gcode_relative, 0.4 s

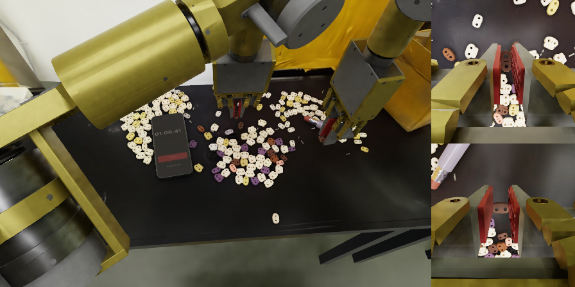R 509 -116 72, -2 -1 -100, -99 -14 2, 14. L 574 67 76, 21 -5 -98, -2 -100 5, 9. Camera 207 141 559, 51 -5 -86, -5 -100 2

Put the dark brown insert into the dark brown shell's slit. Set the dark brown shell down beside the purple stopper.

T1 G91 G1 X0.0 Y0.0 Z0.0 A0.0 B0.0 C0.0 S12.6
T2 G91 G1 X-39.7 Y-11.8 Z-16.5 A1.5 B0.2 C-2.6 S7.1
